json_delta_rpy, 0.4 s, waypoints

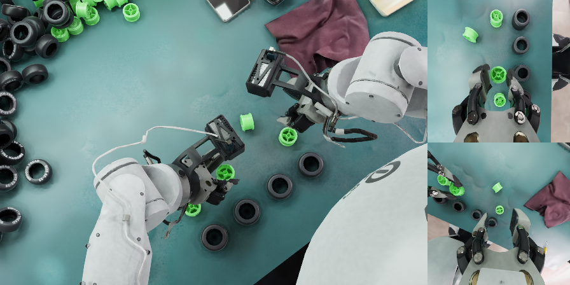R 306 -100 148, 36 22 -91, 50 -87 -2, 48. L 291 48 70, -8 -66 -75, -100 2 9, 32. Camera 142 180 961, 23 -16 -96, -58 -81 0

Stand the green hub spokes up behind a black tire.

{"right": {"position": {"x": 2.0, "y": -4.3, "z": -0.6}, "rotation": {"roll": -0.7, "pitch": -0.4, "yaw": 0.3}}, "left": {"position": {"x": -8.3, "y": 3.2, "z": -14.9}, "rotation": {"roll": 1.0, "pitch": -5.2, "yaw": -4.2}, "grip": 0.18}}
